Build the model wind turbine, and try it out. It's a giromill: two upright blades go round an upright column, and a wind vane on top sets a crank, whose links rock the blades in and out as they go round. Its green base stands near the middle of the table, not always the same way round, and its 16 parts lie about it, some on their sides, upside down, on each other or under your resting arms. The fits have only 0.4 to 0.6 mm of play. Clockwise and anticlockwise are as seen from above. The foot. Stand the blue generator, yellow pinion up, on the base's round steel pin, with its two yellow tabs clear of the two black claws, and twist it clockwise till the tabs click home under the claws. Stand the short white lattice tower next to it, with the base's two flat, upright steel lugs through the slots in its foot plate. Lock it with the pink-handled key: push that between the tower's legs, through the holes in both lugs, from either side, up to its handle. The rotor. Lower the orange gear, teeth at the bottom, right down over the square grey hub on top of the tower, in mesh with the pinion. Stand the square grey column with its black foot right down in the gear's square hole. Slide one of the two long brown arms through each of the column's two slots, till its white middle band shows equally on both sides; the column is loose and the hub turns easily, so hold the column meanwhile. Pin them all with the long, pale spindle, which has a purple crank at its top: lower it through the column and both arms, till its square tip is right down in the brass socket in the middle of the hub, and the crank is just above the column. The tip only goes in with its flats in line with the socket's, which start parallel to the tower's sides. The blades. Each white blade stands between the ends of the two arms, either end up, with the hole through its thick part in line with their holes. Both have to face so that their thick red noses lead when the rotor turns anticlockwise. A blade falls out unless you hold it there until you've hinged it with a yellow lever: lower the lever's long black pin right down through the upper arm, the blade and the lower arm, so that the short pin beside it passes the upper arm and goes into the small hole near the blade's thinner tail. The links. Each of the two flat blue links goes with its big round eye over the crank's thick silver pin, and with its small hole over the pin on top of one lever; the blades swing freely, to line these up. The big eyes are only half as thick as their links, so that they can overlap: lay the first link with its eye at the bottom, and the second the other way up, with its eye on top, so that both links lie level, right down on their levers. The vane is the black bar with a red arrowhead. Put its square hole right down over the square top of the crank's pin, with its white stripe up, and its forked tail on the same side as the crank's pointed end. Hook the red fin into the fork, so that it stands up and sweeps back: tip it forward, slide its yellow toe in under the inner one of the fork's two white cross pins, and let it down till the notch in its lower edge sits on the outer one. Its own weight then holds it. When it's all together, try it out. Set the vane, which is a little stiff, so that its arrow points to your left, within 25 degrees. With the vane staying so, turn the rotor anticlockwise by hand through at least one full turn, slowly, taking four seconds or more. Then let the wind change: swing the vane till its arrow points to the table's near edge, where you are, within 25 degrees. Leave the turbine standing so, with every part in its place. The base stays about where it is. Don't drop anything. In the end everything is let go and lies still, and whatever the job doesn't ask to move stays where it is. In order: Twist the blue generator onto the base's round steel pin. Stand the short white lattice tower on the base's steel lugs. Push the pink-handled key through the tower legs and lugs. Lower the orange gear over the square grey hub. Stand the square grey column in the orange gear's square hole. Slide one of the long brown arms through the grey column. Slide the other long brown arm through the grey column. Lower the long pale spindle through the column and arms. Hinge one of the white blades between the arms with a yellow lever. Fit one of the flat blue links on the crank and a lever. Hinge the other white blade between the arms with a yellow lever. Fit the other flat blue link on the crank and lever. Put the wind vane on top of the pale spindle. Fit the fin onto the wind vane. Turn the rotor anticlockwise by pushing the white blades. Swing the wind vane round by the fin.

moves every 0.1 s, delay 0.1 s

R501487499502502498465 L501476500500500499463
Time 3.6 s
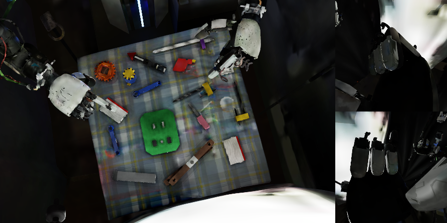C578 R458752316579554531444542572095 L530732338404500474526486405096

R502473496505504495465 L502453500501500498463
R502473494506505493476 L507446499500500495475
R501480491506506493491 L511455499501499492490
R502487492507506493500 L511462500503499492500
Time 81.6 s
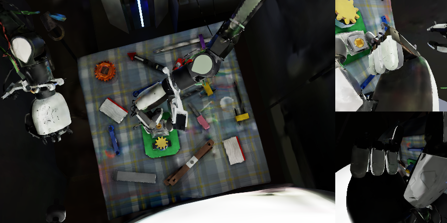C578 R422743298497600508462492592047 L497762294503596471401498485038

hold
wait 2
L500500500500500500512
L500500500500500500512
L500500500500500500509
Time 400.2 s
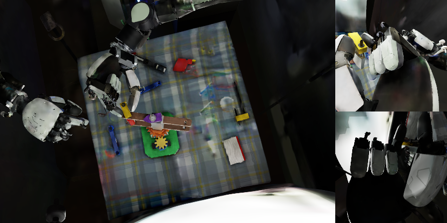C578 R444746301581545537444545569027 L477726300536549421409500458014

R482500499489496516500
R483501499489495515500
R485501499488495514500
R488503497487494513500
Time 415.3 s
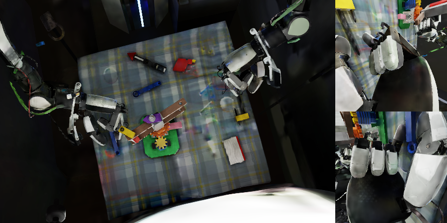C578 R462773290516586452404502471026 L559762322507597475403500476025

R501503499500500500489
R501503499500500500489
R501503500500500500493
R501502501
R501502502
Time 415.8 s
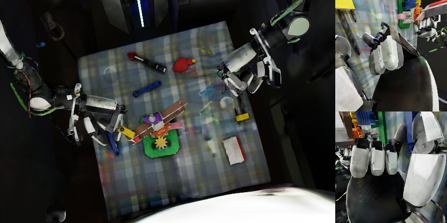C578 R462773289516586451404501471016 L559762322507597475403500476025

R501502502
R501502501
R501502501501500500495
R501502501501500500495
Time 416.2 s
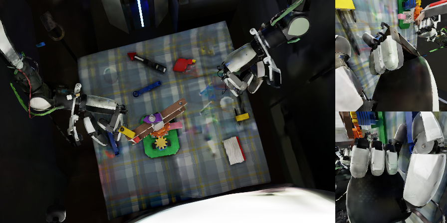C578 R462773289516586451404501471015 L559762322507597475403500476025

R502502501
R502501501
R502501501
R501501501
hold
R501500501
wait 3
R501499502500500500490
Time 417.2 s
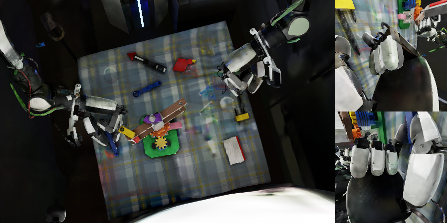C578 R462773289516586451404501472012 L559762322507597475403500476025

R501499502500500500490
R501499502500499500494
R499498501500499500494
R499499501500500500494
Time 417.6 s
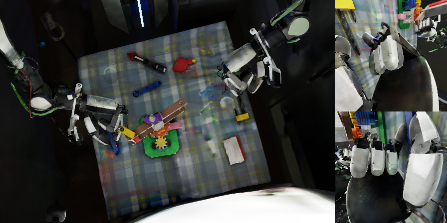C578 R462773289516586452404501471010 L559762322507597475403500476025

R499501498
R498502497
R498502497
R498502497
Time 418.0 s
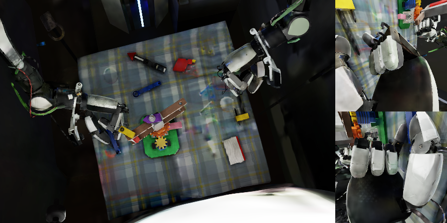C578 R463773290517586452404502470010 L559762322507597475403500476025

R499502497
R498501498
R500500500500500500494
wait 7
R500489501
R500479502
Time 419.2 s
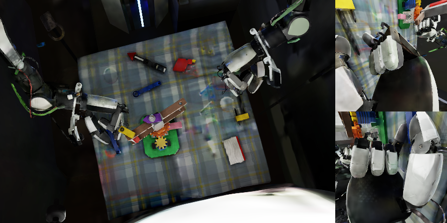C578 R463773290516587453404502471010 L559762322507597475403500476025

R498470502
R496466500
R495474496
R495485495
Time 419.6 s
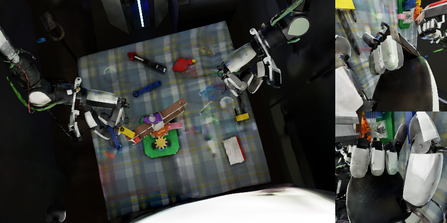C578 R463766292516587454405502470010 L559762322507597475403500476025

R496493496
R498494498
R499494498
R499494498
R499496498
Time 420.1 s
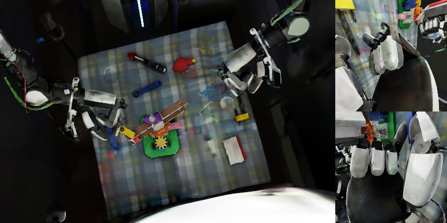C578 R463765291516587453404501471010 L559762322507597475403500476025

R499498499
hold
hold
hold
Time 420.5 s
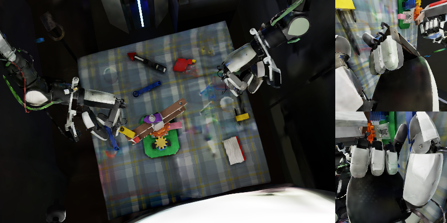C578 R463764291516587453405502470010 L559762322507597475403500476025

hold
R487482499502507501514
R474465497504515503500
R470454498504519502496
R471454499503521502494
R479460505503520500500
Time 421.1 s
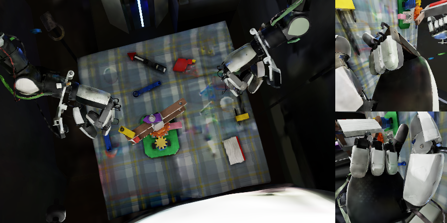C578 R454751291504590458400501492009 L559762322507597475403500476025

R485463509503520499500
R492468514505520498500
R498470515504520498500
R506473517504519498500
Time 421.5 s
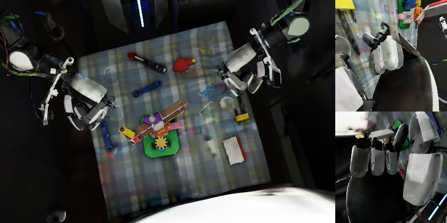C578 R451739295495593463402502519009 L559762322507597475403500476025

R511475519505519497500
R517473518505519499500
R522470515503519501500
R525465507500518503500
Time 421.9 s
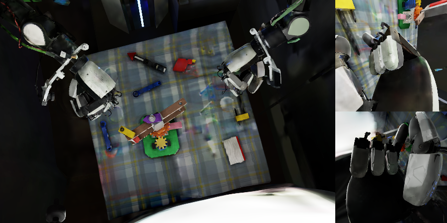C578 R454729301486595473412501547009 L559762322507597475403500476025

R528461500499516505500
R528461494497516506500
R527461489496517506500
R528465487496517506500
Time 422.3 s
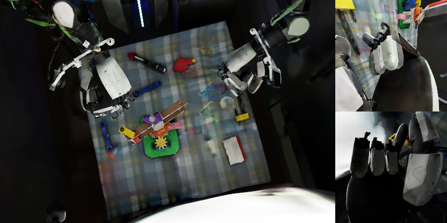C578 R461715299473593475427497568009 L559762322507597475403500476025

R529468487496517505500
R532475489495517505500
R535480491495517504500
R538490494495516504500
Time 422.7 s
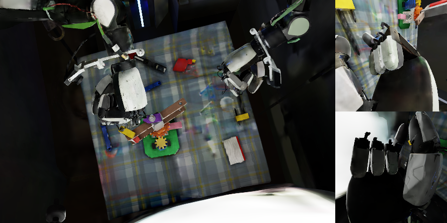C578 R469705293463590478447499585009 L559762322507597475403500476025

R536498496496514503500
R529503499498510503500
R522506501498507503500
R517507501498506502500
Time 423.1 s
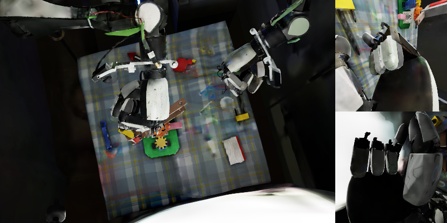C578 R480704292457588480461502592009 L559762322507597475403500476025

R513509502498506501500
R511507501499505501500
R509506501499504501500
R509505501499503501500
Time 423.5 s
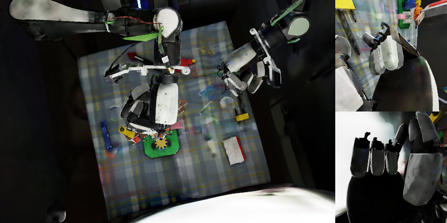C578 R482706292455588482468503595009 L559762322507597475403500476025

R508506501499503501500
R508506501499504501500
R507505501499503501500
R505502502
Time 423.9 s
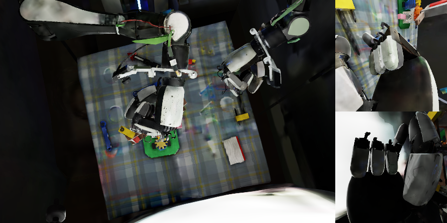C578 R485708291453587483472504596009 L559762322507597475403500476025

R503501502
hold
hold
hold
R491499495503492500527
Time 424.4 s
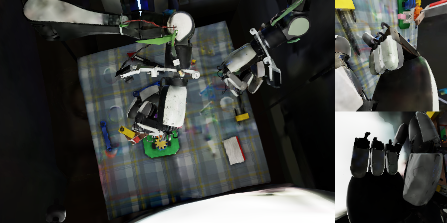C578 R485708292453587483473504596009 L559762322507597475403500476025

R482498489505485499527
R474499489506482497520
R469498490504482497512
R470501497503482496508
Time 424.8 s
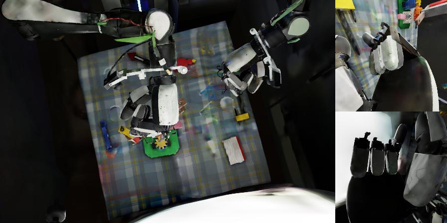C578 R480709289458588477450498586025 L559762322507597475403500476025

R472503503503482494506
R473505510503482493505
R474506515502482493505
R475508522501482492505
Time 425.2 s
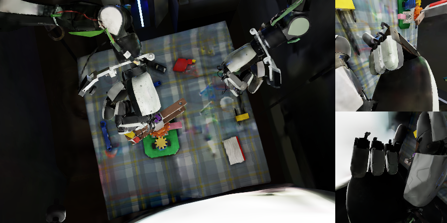C578 R474710291469591472431499572026 L559762322507597475403500476025

R477509527500483490505
R479511532500484490500
R481512534500485491500
R485511524501491494500
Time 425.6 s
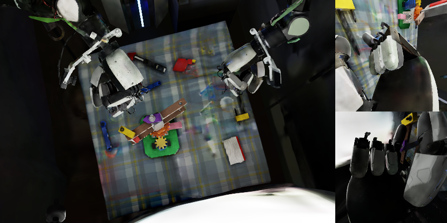C578 R469713302489593466415509552027 L559762322507597475403500476025

R485515522501490495500
R487520523500485496500
R489516519500489497500
R486521505500491501500
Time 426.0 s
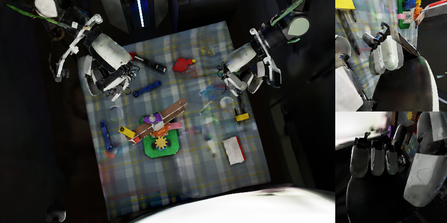C578 R464721312501594467407514535027 L559762322507597475403500476025

R486529495498486505500
R490524496500489504500
R490524491499491504500
R492528486498488505500
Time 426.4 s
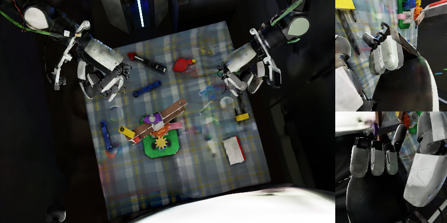C578 R462728311501593464402509520027 L559762322507597475403500476025

R492530489501490504500
R494530488499489504500
R495532487497486504500
R497532489499487503500
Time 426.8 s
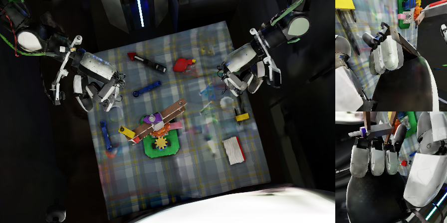C578 R459740305502592461400503502027 L559762322507597475403500476025

R495533489498488502500
R497532490496487501500
R498531493498489500500
R499521496499493500500
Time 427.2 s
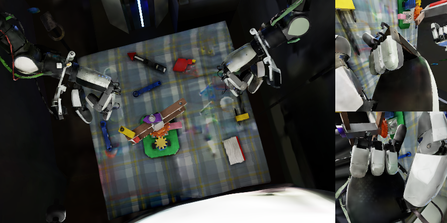C578 R456750301505590457401500488027 L559762322507597475403500476025

R500517498499494499500
R499516498498494499500
R498516499498495499500
R499513499498496499500
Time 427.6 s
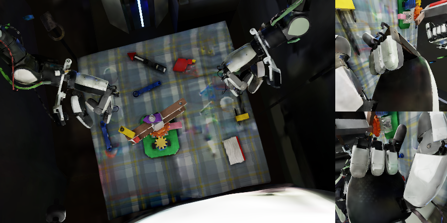C578 R455756299509588454402499479027 L559762322507597475403500476025

R500510500499496498500
R500509500499496498500
R499509499499497499500
R499509499499497499500
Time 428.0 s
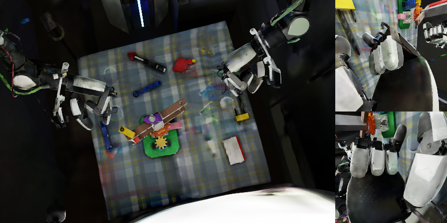C578 R455760299513587453403500474027 L559762322507597475403500476025

R500508499499497499500
R500505500
R501502501
hold
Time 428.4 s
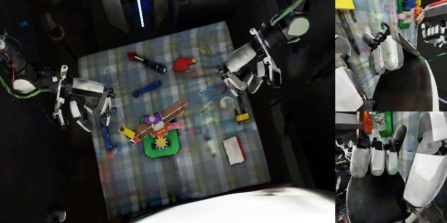C578 R454762299515587452404501472027 L559762322507597475403500476025

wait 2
R502506497
R503512493
R503515493
R503514494
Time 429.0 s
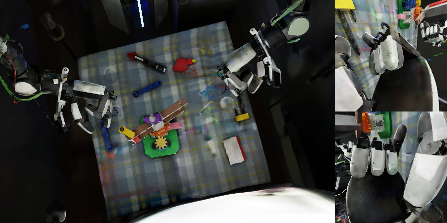C578 R455766297515586452404500472027 L559762322507597475403500476025

R503511495
R502507497
R502506498
R502506498
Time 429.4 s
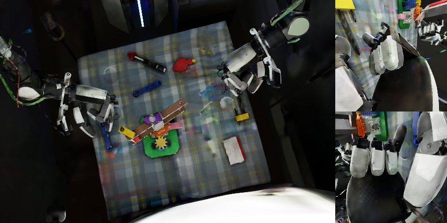C578 R456769295515586452404501471027 L559762322507597475403500476025

R502507497
R501507496
R501507497
R501504498
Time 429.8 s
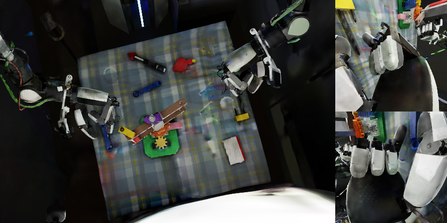C578 R456771294515586452404501471027 L559762322507597475403500476025

R501502500
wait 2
R500501500
R500502500
R500503500
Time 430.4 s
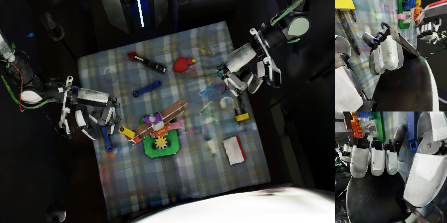C578 R456772294515586452404501471027 L559762322507597475403500476025

R500504500
R500504500
R501503500
R501504500
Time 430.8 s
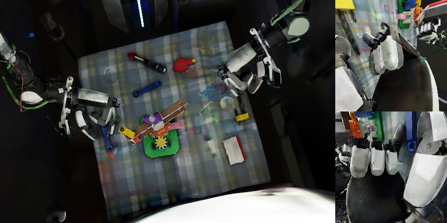C578 R456773294515586452404501471027 L559762322507597475403500476025

R501505500
R501505501
R500507501
R500500500500500500500
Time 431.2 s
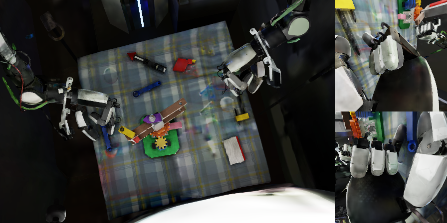C578 R456773293517586451404502470027 L559762322507597475403500476025

hold
hold
hold
R499501499500500500493
R499501499500500500493
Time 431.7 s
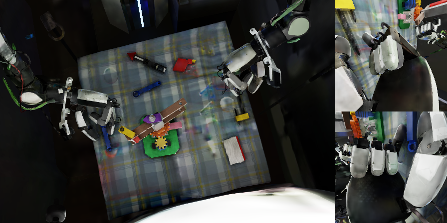C578 R456773293517586451404502470027 L559762322507597475403500476025

hold
hold
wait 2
R501503500500500500489
R501503499500500500489
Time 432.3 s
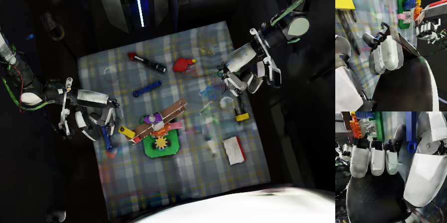C578 R456773293517586451404502471023 L559762322507597475403500476025

R501502500500500500492
R502501501
R501501501
hold
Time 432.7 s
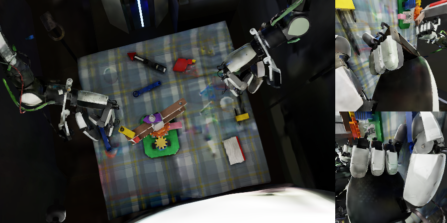C578 R456773292516585451404501471015 L559762322507597475403500476025

R501501502
R502501502501500500495
R501502501501500500495
hold
R502501501
hold
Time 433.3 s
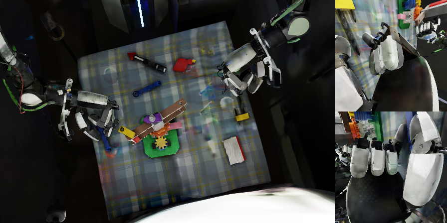C578 R456773292516586451404501471011 L559762322507597475403500476025

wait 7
R501500501500500500491
R500500501500500500491
R500500501500500500494
R500499501500500500494
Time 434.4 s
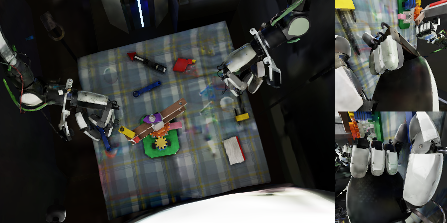C578 R456773292516586451404501471010 L559762322507597475403500476025

R500500501500500500494
hold
hold
hold
R500500500
hold
R500501499
R500500500
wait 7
R500489501
R500479502
R497470499
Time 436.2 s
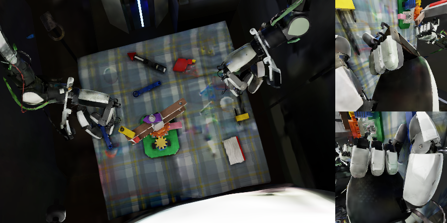C578 R458773296517587455405503470010 L559762322507597475403500476025

R493465494497501500494
R491473490496502500494
R490485490497502501494
R492492491498502501494
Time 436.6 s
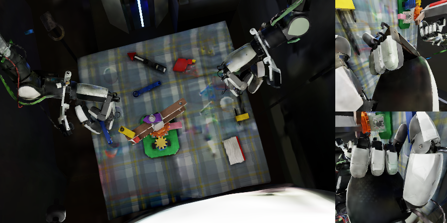C578 R457766296517587454405502470010 L559762322507597475403500476025

R495493493
R496493493497501500494
R495494493
R496496494
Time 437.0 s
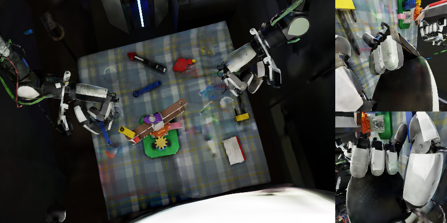C578 R457765296517587453405502470010 L559762322507597475403500476025

R497497496
R498498497
R499499498
hold
